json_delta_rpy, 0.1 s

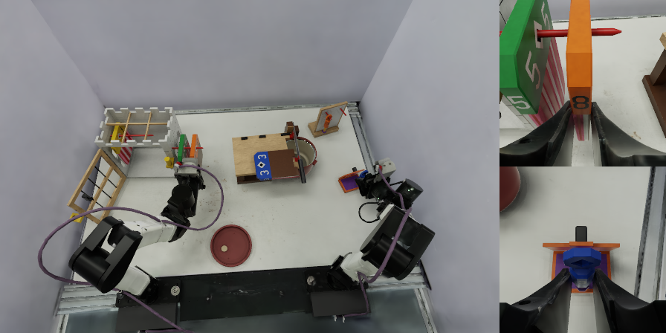R 327 -457 89, 91 23 -35, 24 -97 0, 19. L 385 146 154, 100 -6 -7, -6 -100 -1, 14. Camera -99 -21 995, 49 -3 -87, -7 -100 -1

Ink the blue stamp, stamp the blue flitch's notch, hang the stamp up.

{"right": {"position": {"x": 0.2, "y": 0.3, "z": -1.1}, "rotation": {"roll": 0.3, "pitch": 0.1, "yaw": -0.1}, "grip": 0.00}, "left": {"position": {"x": 0.5, "y": 0.4, "z": -0.1}, "grip": 0.00}}
